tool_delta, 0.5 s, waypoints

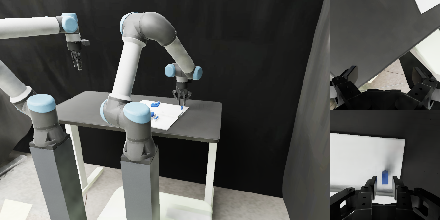R 113 525 1397, 0 100 0, 94 0 -34, 25. L -531 258 1304, -1 100 3, 56 3 -83, 85. Camera 585, 0 38 92, 100 1 0

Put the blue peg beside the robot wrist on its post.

R500501520500500499500
